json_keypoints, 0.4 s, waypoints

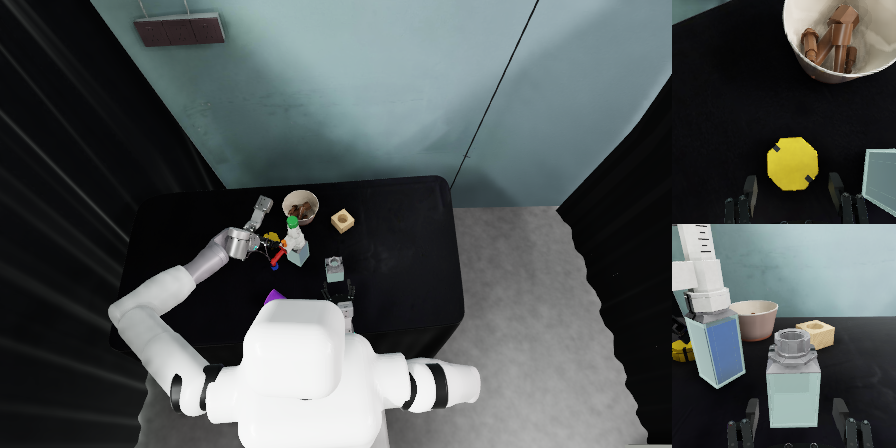R 364 -64 57, 99 13 -11, 13 -99 1, 71. L 528 182 59, 47 -17 -87, -34 -94 0, 71. Camera -96 -48 1296, 49 -1 -87, -1 -100 1
{"right": {"points": [245.5, -79.4, 70.2, 357.9, -19.0, 56.9, 369.7, -108.8, 57.4]}, "left": {"points": [472.0, 202.5, 163.4, 512.5, 139.6, 59.1, 543.8, 225.1, 59.4]}}

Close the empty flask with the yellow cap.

{"right": {"points": [245.7, -80.6, 70.8, 357.2, -18.5, 56.7, 370.2, -109.3, 57.3]}, "left": {"points": [488.8, 195.4, 132.3, 528.9, 132.0, 28.0, 560.6, 218.4, 28.2]}}
